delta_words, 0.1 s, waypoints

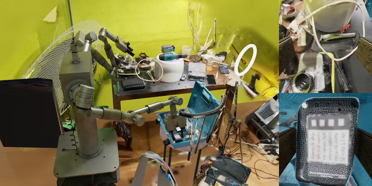R 280 1321 1354, 18 94 -30, -95 9 -31, 62. L -63 916 1936, 73 67 13, 15 2 -99, 78. Camera 1376, 0 56 83, 100 0 0

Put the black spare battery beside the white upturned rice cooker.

R up 10 tipaway 0 close 41 L right 0 tipaway 0
